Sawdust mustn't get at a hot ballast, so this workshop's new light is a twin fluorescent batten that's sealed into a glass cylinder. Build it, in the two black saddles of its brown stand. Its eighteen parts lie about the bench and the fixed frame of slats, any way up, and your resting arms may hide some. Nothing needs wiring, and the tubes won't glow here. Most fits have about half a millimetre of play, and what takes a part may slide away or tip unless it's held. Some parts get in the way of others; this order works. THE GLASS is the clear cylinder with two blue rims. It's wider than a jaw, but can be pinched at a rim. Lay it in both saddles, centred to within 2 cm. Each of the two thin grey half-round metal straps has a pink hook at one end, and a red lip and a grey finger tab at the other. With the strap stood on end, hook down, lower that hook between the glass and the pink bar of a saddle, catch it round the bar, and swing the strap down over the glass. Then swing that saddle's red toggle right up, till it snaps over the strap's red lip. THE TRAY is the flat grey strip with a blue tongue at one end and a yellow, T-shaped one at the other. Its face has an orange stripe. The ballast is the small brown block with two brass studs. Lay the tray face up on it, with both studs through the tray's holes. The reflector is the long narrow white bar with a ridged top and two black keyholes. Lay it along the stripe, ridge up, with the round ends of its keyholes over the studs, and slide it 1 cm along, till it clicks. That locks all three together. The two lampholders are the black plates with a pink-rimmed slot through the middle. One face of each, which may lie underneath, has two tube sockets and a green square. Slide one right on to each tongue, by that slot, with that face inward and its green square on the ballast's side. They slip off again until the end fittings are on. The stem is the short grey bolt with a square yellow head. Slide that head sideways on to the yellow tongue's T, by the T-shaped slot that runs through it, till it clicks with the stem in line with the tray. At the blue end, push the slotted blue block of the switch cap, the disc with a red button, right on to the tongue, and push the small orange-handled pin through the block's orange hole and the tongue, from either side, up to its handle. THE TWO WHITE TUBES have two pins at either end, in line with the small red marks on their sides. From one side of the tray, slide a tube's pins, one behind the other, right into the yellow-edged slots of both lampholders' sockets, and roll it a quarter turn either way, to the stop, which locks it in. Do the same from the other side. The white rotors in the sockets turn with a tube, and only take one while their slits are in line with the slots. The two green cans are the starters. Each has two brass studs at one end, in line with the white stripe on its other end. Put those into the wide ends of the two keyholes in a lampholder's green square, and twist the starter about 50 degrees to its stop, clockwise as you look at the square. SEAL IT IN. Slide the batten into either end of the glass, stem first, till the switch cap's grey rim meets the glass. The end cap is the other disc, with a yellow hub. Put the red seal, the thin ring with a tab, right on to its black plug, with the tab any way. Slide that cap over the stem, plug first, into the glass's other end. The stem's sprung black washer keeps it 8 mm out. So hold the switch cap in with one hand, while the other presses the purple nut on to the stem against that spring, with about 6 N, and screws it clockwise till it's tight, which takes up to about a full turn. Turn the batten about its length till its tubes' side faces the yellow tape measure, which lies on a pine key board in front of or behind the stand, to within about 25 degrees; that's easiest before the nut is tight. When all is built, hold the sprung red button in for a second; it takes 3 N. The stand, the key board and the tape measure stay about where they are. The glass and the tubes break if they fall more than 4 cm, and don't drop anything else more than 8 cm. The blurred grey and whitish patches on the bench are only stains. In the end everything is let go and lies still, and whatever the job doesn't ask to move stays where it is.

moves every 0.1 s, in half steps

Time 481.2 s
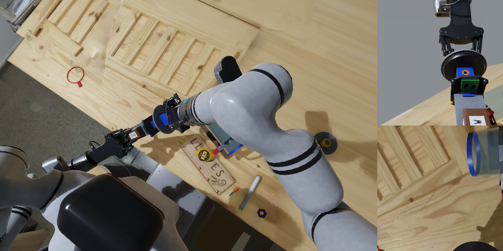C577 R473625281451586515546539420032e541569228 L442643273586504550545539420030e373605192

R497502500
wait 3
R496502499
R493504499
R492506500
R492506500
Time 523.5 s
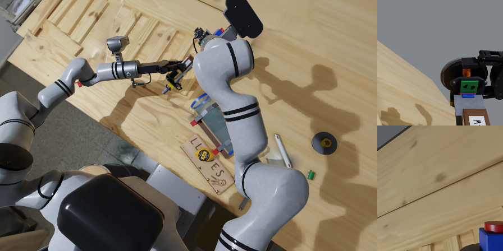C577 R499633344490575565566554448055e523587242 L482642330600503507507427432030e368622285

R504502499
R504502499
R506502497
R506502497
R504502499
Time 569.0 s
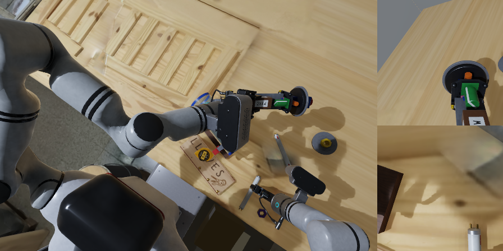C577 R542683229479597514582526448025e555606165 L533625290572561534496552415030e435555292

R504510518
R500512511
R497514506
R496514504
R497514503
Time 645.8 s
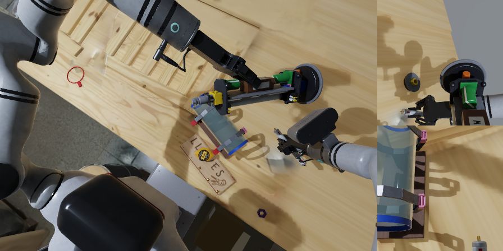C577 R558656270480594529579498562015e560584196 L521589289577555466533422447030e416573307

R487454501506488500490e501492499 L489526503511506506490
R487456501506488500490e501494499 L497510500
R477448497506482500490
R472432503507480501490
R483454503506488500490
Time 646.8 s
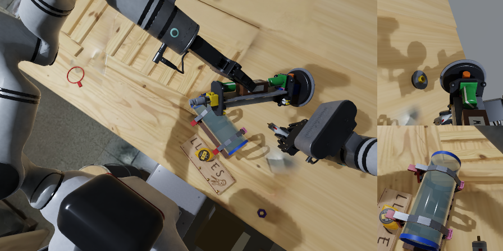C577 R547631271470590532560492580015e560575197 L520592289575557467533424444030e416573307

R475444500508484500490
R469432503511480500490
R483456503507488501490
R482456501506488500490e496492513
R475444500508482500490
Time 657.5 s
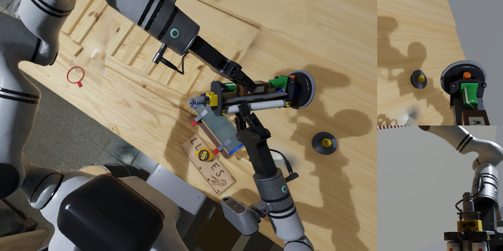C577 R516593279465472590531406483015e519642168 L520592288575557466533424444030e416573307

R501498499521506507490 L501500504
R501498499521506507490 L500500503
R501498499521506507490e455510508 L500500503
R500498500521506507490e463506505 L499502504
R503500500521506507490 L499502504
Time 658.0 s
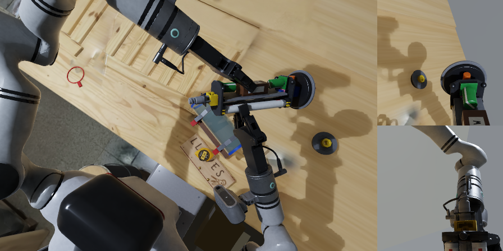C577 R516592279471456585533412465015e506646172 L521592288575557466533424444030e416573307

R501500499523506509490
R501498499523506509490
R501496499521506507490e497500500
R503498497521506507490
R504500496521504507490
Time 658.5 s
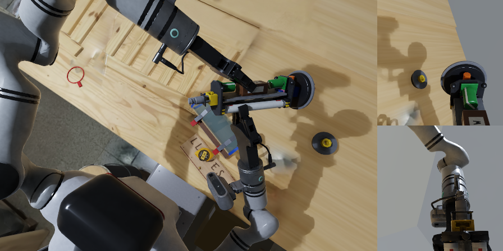C577 R516592279479438576533423446015e500647176 L520592289575557466533424444030e416573307

R503498497521504507490
R503498497513502504490
R500500500500500500490
R500500500500500500490
hold
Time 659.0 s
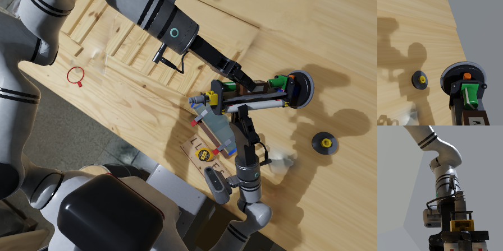C577 R516592279482431571534428439015e501647177 L520592289575557467533424444030e416573307

hold
hold
hold
R501500499500500500514
R501500499500500500511
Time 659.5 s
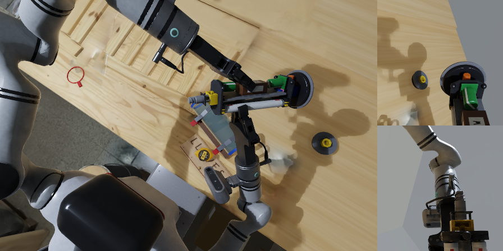C577 R516592279482431570534429439020e501647177 L520592289575557467533424444030e416573307

R500500500500500500507
hold
hold
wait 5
R503512486
R506524475
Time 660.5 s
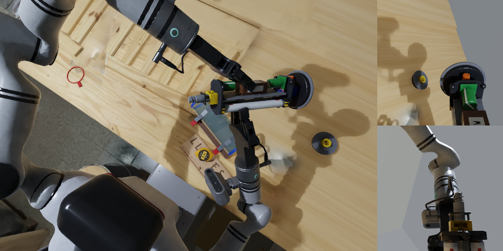C577 R516594277482431570534429439024e501647176 L520592289575557467533424444030e416573307

R510532470
R512532469e520494466
R507518482e529492469 L492482500513508496490
R504508493 L483466503526516492490
L474458505531516489490
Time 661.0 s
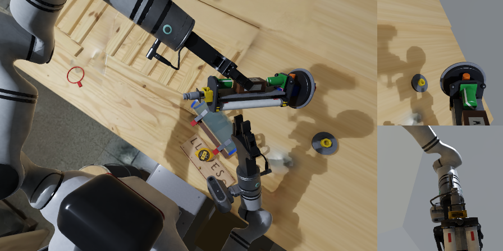C577 R517598273482431570534429439024e504646171 L518588289575558468525430433030e415571306

L469466508530516490490
Re528494483 L463474511531516492490
Re534492480 L460480511531514492490
L456486510531516492490
L453490512530516493490
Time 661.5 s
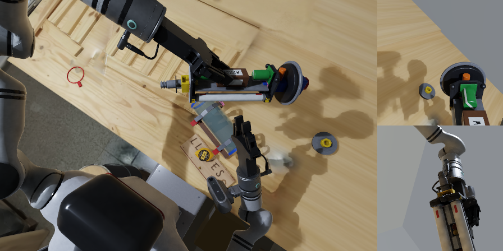C577 R518598272482431570534429439024e508645169 L508582291575561473508451413030e408567307

L450494512531516495490
Re524494490 L449498514531516495490
Re528492489 L448502515530516496490
L446504514528516495490
R518482487489490500519 L448506512528516495490
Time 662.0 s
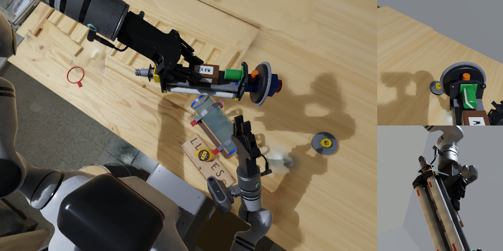C577 R518598272481432571536428441027e513643166 L495582293574563477489478403030e398568307

R537464475477480500518 L449510514530516496490
R531474478483488497511 L467506510518510499490e482512501
R523480483480488497500 L467508510517510497490e482514501
R527472479473482501500 L457512511527516496490
R526468478470482498500 L449518514530516499490
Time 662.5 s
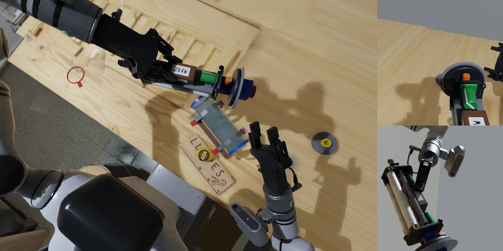C577 R525590267472445578545420460041e527632154 L486583294574565481476498403030e392570307

R517476483469480497500 L452518514528516497490
R507480487467480498500 L456526512528518497490
R500480492467482498500 L457530511528518497490
R493484496467484498500 L460534511530516499490
R490488498466484500500 L465538510530516499490
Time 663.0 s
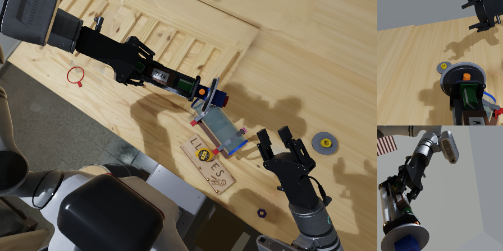C577 R527584264457471585551414497041e543606145 L474590296573568487458528414030e382576306

R484492501466484500500 L470544510528518500490
R483492503466486500500e524414499 L474548511528518500490
R479494504466486500500e518414504 L486528508516510499490
R476496504466488497500 L496510504
R473498507465490498500 L501500504
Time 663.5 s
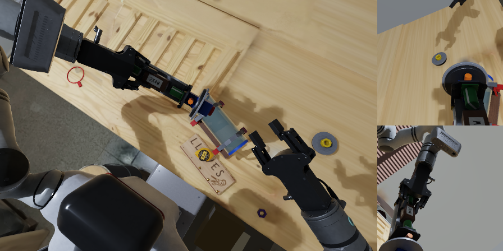C577 R523583265447497585552420530041e549582146 L469597297572569489449541424030e379582305

R472500508463490500500 L501500504
R467504512463490500500 L501500504
R465508515465492498500e503428534 L501500504
R457512517465492498500e501436538 L501500504
R456516521466494497500
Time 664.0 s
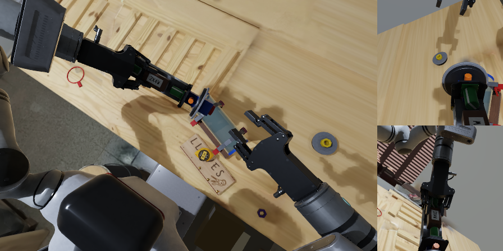C577 R515585268441521578551435556041e550563153 L470597297572569489450541424030e379582305

R453518524468494495500
R453518524472496497500
R463510519482496496500
R469510514487496496500
R473510512489498497500
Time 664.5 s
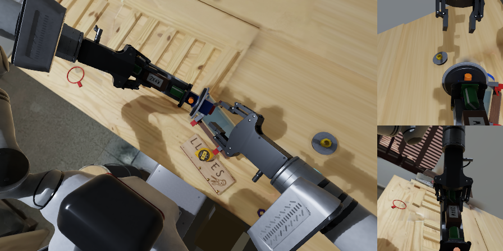C577 R505590273440540569549450571041e551554164 L470597298572569490450541424030e379582305

R474508511490498498500
R479506510493496499500
R483506508496498499500
R486506506496498499500
R487506504494498500500
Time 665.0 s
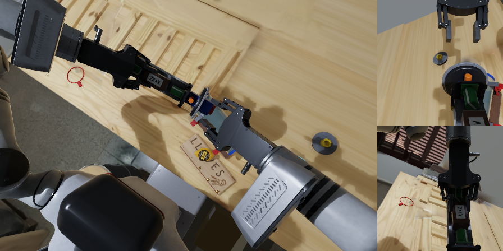C577 R501592276440546565548456576041e552553169 L470597298572569490450541424030e379582305

R487506507494500500500
R486506506494500500500
R489504503
R494502500
hold
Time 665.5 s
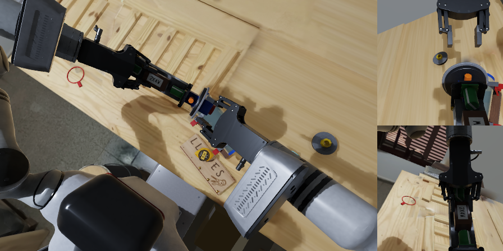C577 R499593277440547564549458577041e552553172 L470597298572569490450541424030e379582305

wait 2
R473502515
R449504531500500503500
R433502535504498504500
R435502536503498506500
R437502536
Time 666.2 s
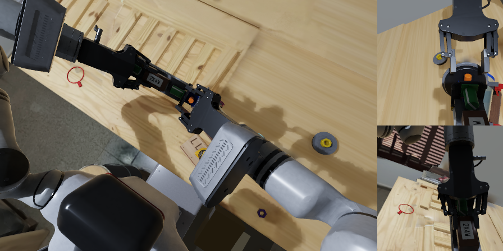C577 R488594284439545565551460576041e554553180 L470597298572569490450541424030e379582305

R443502533503498503500
R462500518
R473504515
R474508520
R480506514
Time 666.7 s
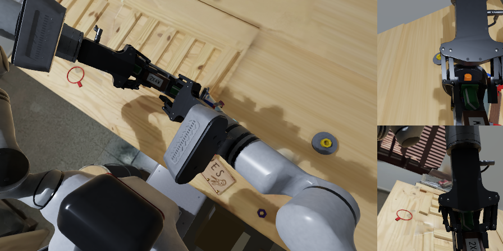C577 R478596291438544565551460576041e553553190 L470597298572569490450541424030e379582305

R484506513
R486508514
R484506513
R491502508
R493502507
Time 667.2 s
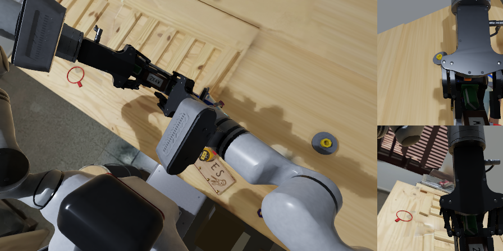C577 R475597293438544565551460576041e552553195 L470597298572569490450541424030e379582305

R493504510
R490506510
R490506510
R490504510
R494502506500500500460
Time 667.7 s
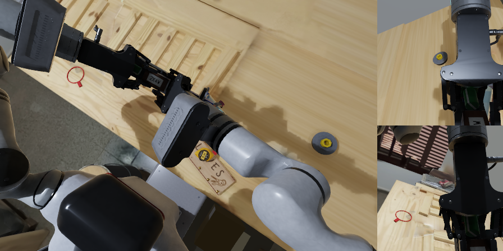C577 R473599295438544565551460576035e552553197 L470597298572569490450541424030e379582305

R499500501500500500460
R500500500500500500471
R500500500500500500471
R499500499500500500471
hold
Re504508501
Re504508501
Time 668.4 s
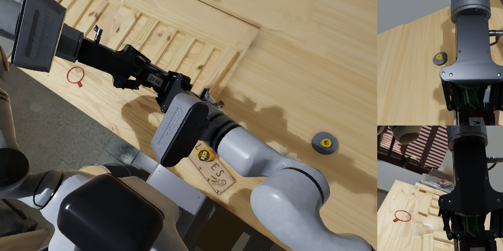C577 R473599296438544565551460576029e552553198 L470597297572569490450541424030e379582305

hold
hold
hold
L499500501500498500514
L499500501500498500511
L500500500500500500508
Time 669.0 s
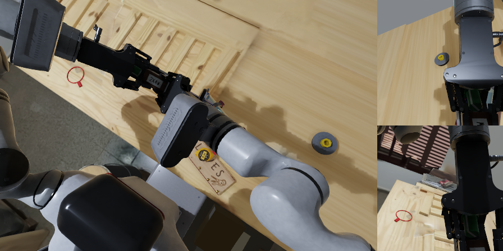C577 R473599295438544565551460576029e552554198 L470596298572568490451541423039e379582305

L497504497
R500498503 L496504499
L497504500
L499504499
L497504497
L497504497
L497504497
L497504497
L496504499
L497504500
L499504499
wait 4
L484488501
L470474504
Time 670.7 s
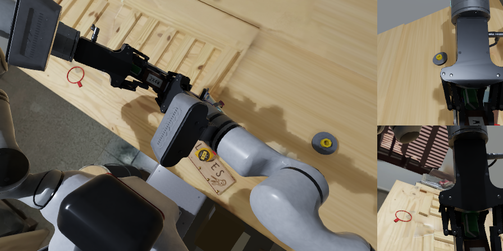C577 R473599295438544565551460576029e552554198 L468595298572569489450541423039e378581305

L465466507
L463466505
L465466507
L465466507
R520504497506494486490 L479480504
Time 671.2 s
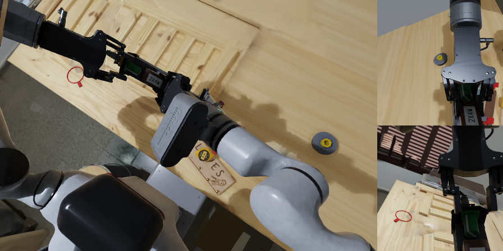C577 R474599295438545564549458576029e552554198 L459587299572569490450541423039e374576303

R538510493512488472490 L494494500
R550510493512488469490
R548512492510488468490
R550512493510488468490
R548510492510486468490
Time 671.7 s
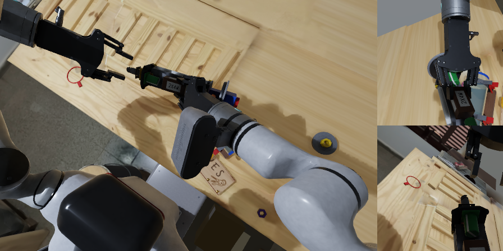C577 R485602294445555562524439576029e553553194 L459586299572569490450541423039e374575303

R548510492509486469490
R547512493509484469490
R547512493509484469490
R548512492509484469490
R547510491506482469490
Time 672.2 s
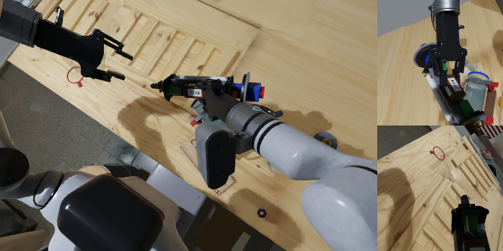C577 R497605292453565559493430571029e553554193 L459586299572569490450541423039e374575303

R548510492506482469490e507512501
R544510493507482470490e506514503
R545518489505482470490
R547516491505480470490
R544510493505478470490
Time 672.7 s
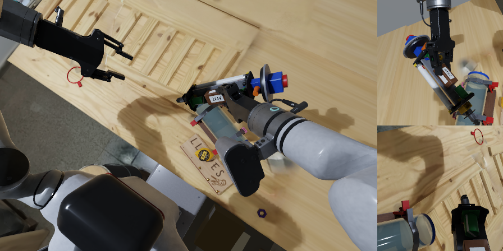C577 R510608290462574556461433563029e554555193 L459586299572569490450541423039e375575303

R544510490503478472490 L521500502513510496506
R542510492503478472490 L545498503524520490506e523508512
R542512492502478473490 L558496502524524487500
R542512492502478473490 L557496500524524487500
R544512490502478473490 L557498500527524488500
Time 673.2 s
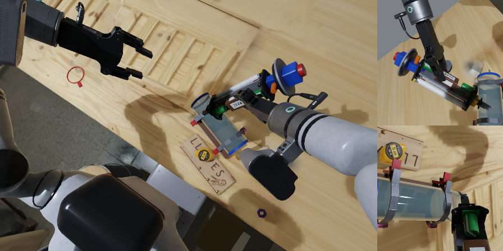C577 R521612288471581551432445550029e554556196 L470586300576564490442560444045e381578306

R544510490500476472490 L557498500528522486500
R542510492499476473490e501512518 L557498500527522488500
R542512492497476475490e503514517 L555498502527522488500
R544516490497474475490 L558496502527520488500
R544514490497474475490 L558496502527520488500
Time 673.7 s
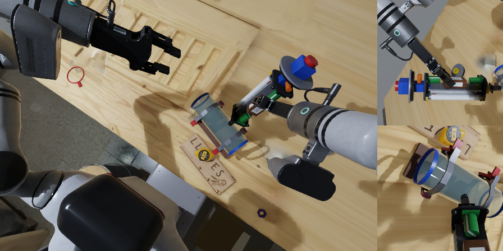C577 R533614286481587545411465530029e554557199 L485586300581558490441577475045e390582308

R544512490496474476490 L557496500528520486500
R545512492496474476490 L557496500527520488500
R544512490496474476490 L557498500530520488500
R544514490495474474490 L558496502530518488500
R544514490493474476490 L557498500528518489500
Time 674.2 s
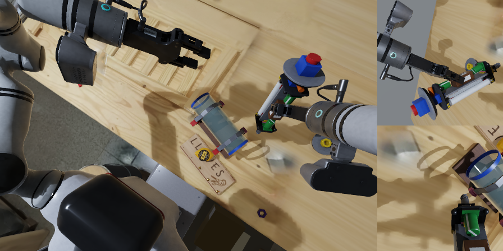C577 R544617284491592539401486510029e553558202 L497585301585552491448585506045e398585309

R544512490493474479490 L557496500528518486500
R524506493496486487490 L555496502528516486500
R506502497 L555498502528516489500
L558498502530516488500
L558498502530516488500e542518495
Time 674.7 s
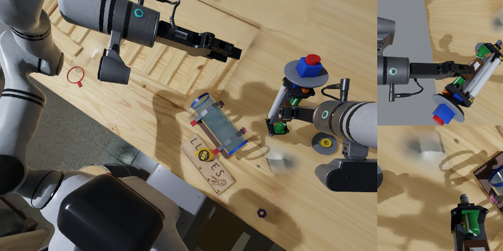C577 R550618283495593536400496499029e552558204 L513584301589544491463583542045e407589309

L557498500530514488500
L557496500530514488500
L557498500531514489500
L557498500531512489500
L555498499531512489500
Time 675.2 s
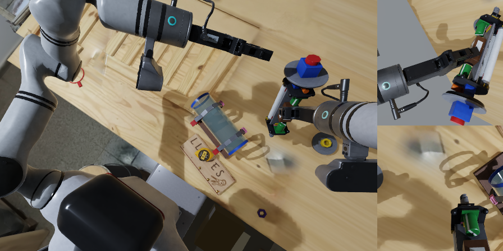C577 R550618283496593536400496499029e552558204 L527584302592538491479569569045e416592307

L555498502533512488500
L552498502528512489500
L545500500523510492500
L535498499518506493500
L520500497510502496500
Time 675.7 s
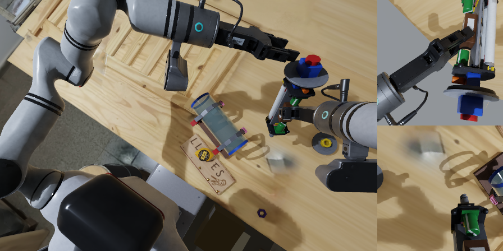C577 R550618283496593536400496498029e552558204 L538583302594532491490553584045e422593305

L517500500509502497500
L518500502511504494500
L518500502510504496500
L516502502507502499500
L516500499509502497500
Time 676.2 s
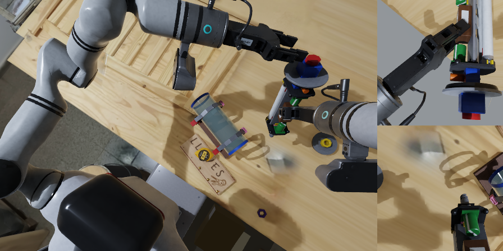C577 R550618283496593536400496498029e552558204 L542583302595530491494545589045e425594304

L516500499509502497500
L516502502509502497500
L510500502506502497500
L504502501
hold
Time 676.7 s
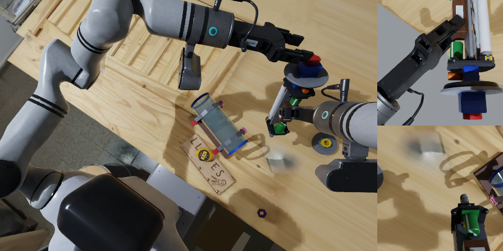C577 R550618283496593536400496498029e552558204 L544583302595528491496541591045e426594303

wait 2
L502520490
L500540480500498500500
L506544483
L513530490503498500500
L520516495
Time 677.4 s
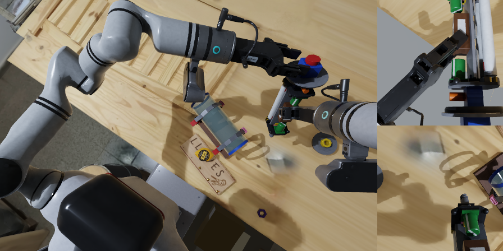C577 R550618283496593536400496498029e552558204 L546590299596528492495540591045e426599302

L523512495
L523508497
L520508497
L518506499
L510504499
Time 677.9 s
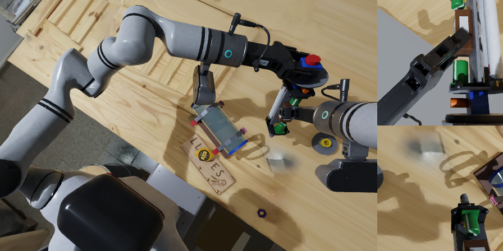C577 R550618283496593536400496498029e552558204 L551592298596528493495540591045e429599300

L509504497
L511504500
L514504500
L514504500
L509504497
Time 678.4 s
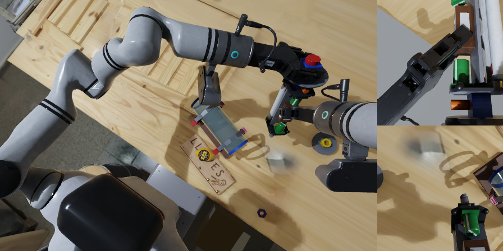C577 R550618283496593536400496498029e552558204 L554593298596528493495540591045e431599299

L503502497500500500460
L500500500500498500460
L500500500500500500469
L500500500500500500470
L500502500500500500470
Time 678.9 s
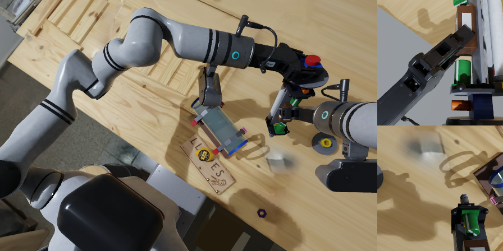C577 R550618283496593535400496498029e552558204 L554593298596528493495541591032e432599299

hold
hold
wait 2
R500500500500500500514
R500500500500500500510
R500500500500500500507
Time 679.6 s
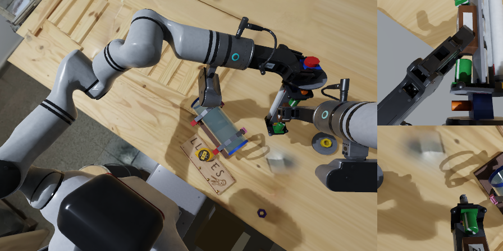C577 R550618283496593536400496498038e552558204 L554594298595529493495540592032e432599299

L500494503
L500494503
L501494501
L501494501
L501494501
L501494501
L500494500
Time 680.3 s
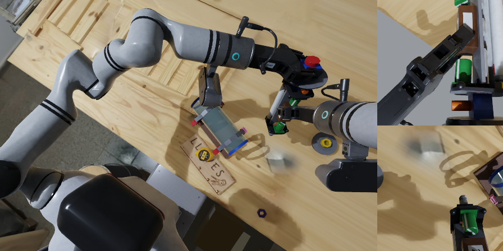C577 R550618283496593536400496498038e552558204 L554594298596529493495540592032e432599299

L500496500
hold
hold
R501482493
R502462484
R503448483
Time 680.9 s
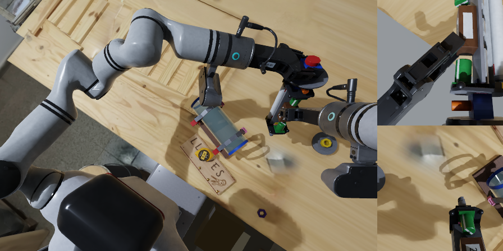C577 R550614281495594535400496498038e552556203 L554593298596529493495540592032e431599299

R503448483
R503470492 L476488515493496501490
R500490500 L452478531487492501490
L442476543487488501490
L464490529491492503490
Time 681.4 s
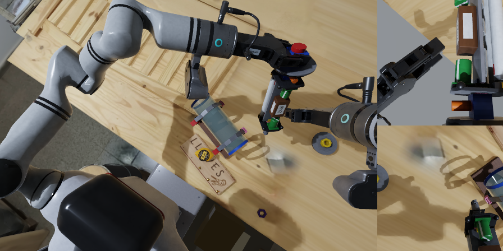C577 R550609279496593535400496498038e551554203 L546589303596528496490547588032e426599302

L463494528491494503490
L449494533486492503490
L437490545487488501490
L460496528493492501490
L462504527491494503490
